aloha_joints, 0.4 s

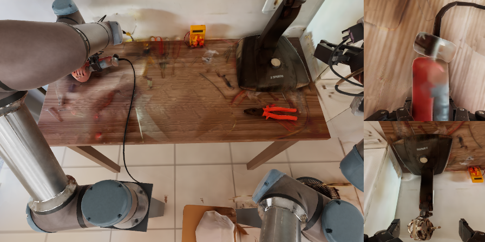R joints 63 -144 134 -135 -68 -14, 374 -233 446, 86 -2 -51, 1 100 -2, 88. L joints 101 -58 96 -128 -90 -99, 596 557 27, -1 0 -100, -93 -36 1, 53. Camera -7 92 814, 40 5 -91, 9 -100 -2
[1.762, -1.005, 1.671, -2.229, -1.575, -1.732, 0.60, 1.099, -2.519, 2.333, -2.364, -1.190, -0.250, 1.00]

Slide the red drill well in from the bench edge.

[1.762, -1.005, 1.671, -2.230, -1.575, -1.733, 1.00, 1.099, -2.519, 2.333, -2.364, -1.190, -0.250, 1.00]
